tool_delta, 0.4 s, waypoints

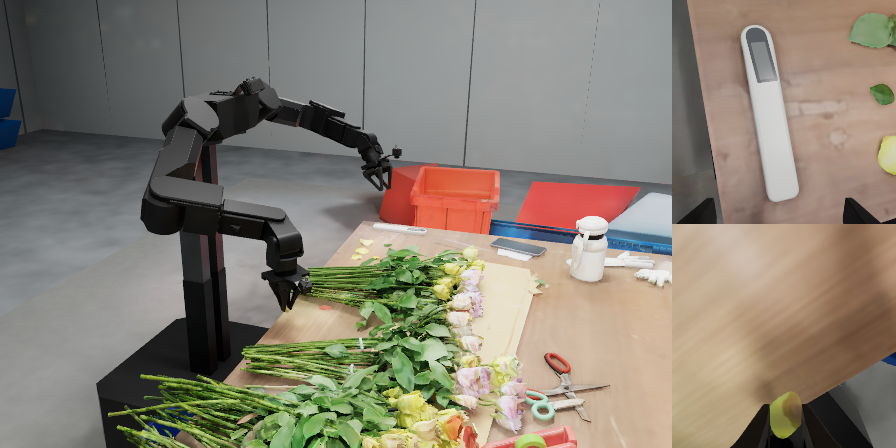R -122 735 1428, -1 100 0, -83 0 -56, 15. L 165 641 2129, 36 85 -38, -49 -17 -85, 59. Camera 788, 0 34 94, 100 0 0

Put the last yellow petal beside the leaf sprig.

R499500495500502497498 L500500500500500500501
